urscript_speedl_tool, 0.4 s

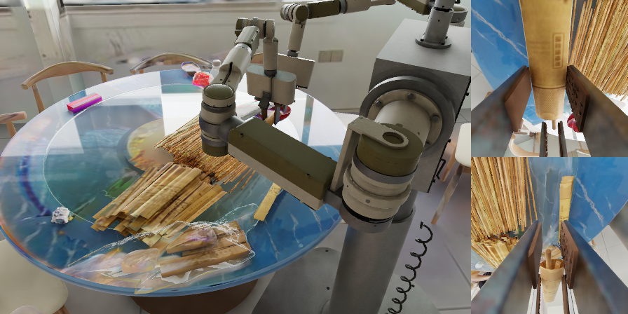R 154 666 1177, -17 93 -32, 88 0 -47, 16. L 111 659 1094, 6 99 12, -86 -1 50, 33. Camera 938, 0 60 80, 100 0 0

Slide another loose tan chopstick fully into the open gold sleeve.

speedl(in_tool([-0.045, -0.002, 0.018, 0.00, 0.00, 0.00]), a=5) # right
rq_move(254) # right
speedl(in_tool([0.000, 0.000, 0.000, 0.00, 0.00, 0.00]), a=5) # left
rq_move(168) # left
